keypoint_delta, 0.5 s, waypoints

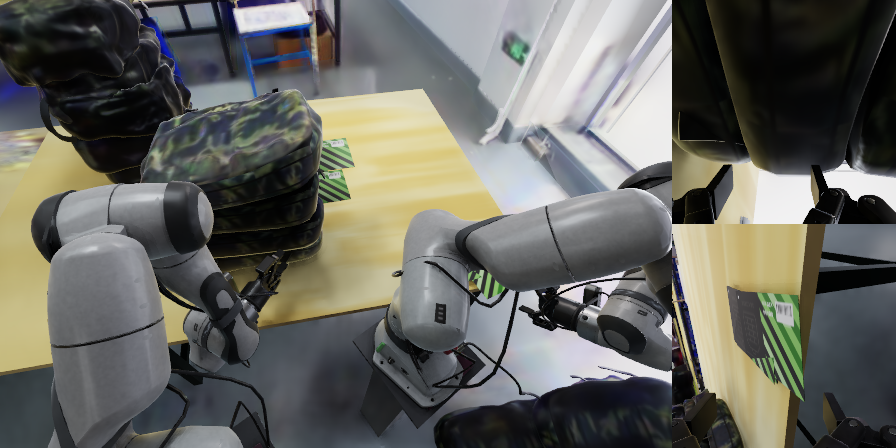R 553 918 454, -48 55 69, 17 82 -54, 88. L -161 853 537, 47 0 88, 0 -100 1, 67. Camera 1000, 0 79 62, 100 0 0

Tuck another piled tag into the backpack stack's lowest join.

R499549475525443518523474558 L500501500500505500500496500
